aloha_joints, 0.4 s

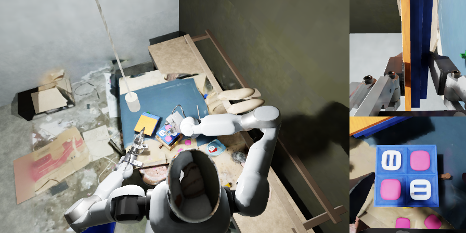R joints 32 63 -82 108 118 -27 41, 484 69 211, 42 34 -84, 69 -72 5, 98. L joints 67 -38 8 -89 48 3 -38, 506 246 148, 93 -38 5, 4 -2 -100, 27. Camera -86 40 1342, 50 0 -87, -3 -100 -2
[1.171, -0.669, 0.135, -1.559, 0.845, 0.046, -0.665, 0.27, 0.551, 1.106, -1.423, 1.884, 2.065, -0.472, 0.718, 1.00]

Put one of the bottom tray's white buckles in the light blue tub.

[1.171, -0.669, 0.135, -1.559, 0.845, 0.046, -0.665, 0.00, 0.538, 1.097, -1.438, 1.880, 2.032, -0.465, 0.695, 0.58]
